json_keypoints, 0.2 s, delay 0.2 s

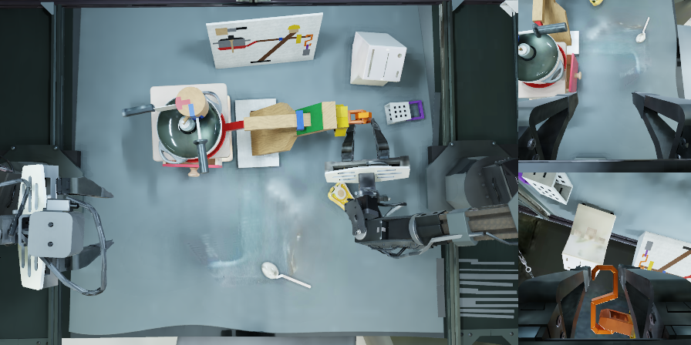R 125 -213 107, 92 -8 -38, -3 96 -28, 28. L -39 220 285, -1 -58 -82, -100 0 1, 60. Camera 0 2 848, 5 -1 -100, -1 -100 1
{"right": {"points": [14.9, -203.5, 153.4, 126.2, -236.3, 114.2, 124.6, -189.8, 100.7]}, "left": {"points": [-38.5, 289.1, 382.8, -79.6, 219.8, 285.2, 0.9, 219.7, 284.5]}}

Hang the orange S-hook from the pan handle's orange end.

{"right": {"points": [14.4, -204.7, 151.8, 126.1, -243.5, 114.9, 123.8, -184.2, 97.2]}, "left": {"points": [-38.6, 289.3, 382.6, -80.3, 220.1, 285.0, 1.1, 220.0, 284.3]}}
